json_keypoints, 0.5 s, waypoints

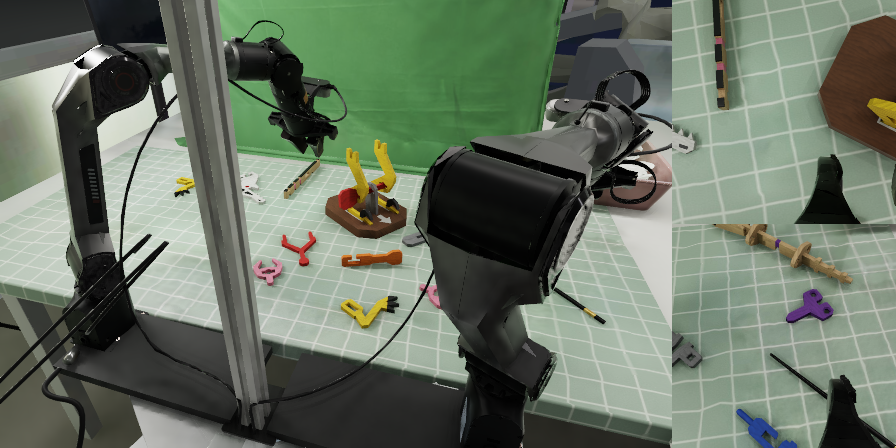R 278 -369 227, 75 -7 -66, -9 -100 1, 34. L 404 91 185, 53 -4 -85, -17 -98 -6, 32. Camera -390 -207 531, 81 25 -54, 29 -96 0
{"right": {"points": [188.5, -360.2, 306.2, 280.7, -342.3, 226.9, 275.9, -395.7, 227.4]}, "left": {"points": [340.6, 96.1, 286.8, 400.0, 65.4, 183.8, 408.8, 116.6, 186.7]}}

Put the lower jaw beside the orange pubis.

{"right": {"points": [188.5, -360.1, 306.1, 280.7, -342.6, 226.7, 275.9, -395.2, 227.2]}, "left": {"points": [371.9, 208.3, 207.1, 442.8, 221.3, 107.8, 419.2, 267.1, 110.3]}}
